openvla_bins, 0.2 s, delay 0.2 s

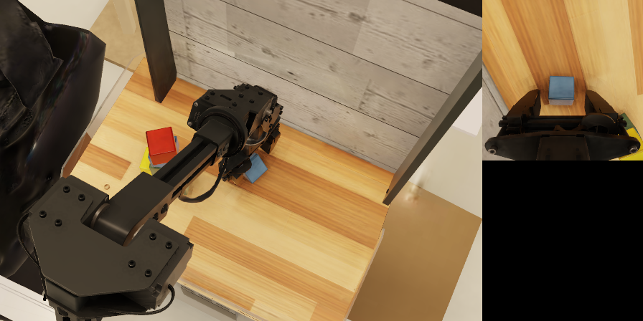R 11 -1 782, 0 36 93, -68 68 -26, 48. Camera 764, 0 -35 -94

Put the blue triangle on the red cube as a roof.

128 130 132 128 128 128 242
